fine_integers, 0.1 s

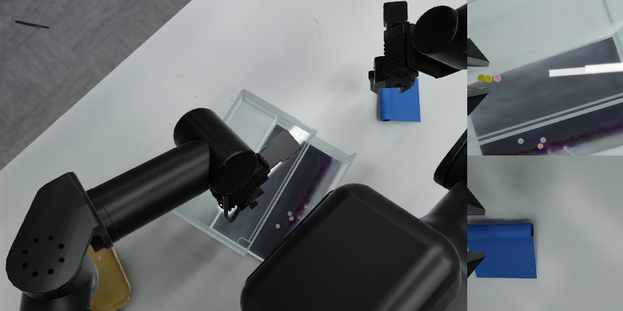R 166 -448 88, -18 -17 -97, -70 -67 25, 40. L 235 -31 135, -1 0 -100, -100 8 0, 23. Camera 192 27 1030, 12 -11 -99, -70 -71 0
16595,-44835,8815,26672,-11456,-1481,4010,23531,-3086,13463,21263,-23065,-39,2316

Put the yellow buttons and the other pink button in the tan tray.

16612,-44849,8833,26667,-11468,-1474,3954,23504,-3120,12595,21282,-23067,-5,2364
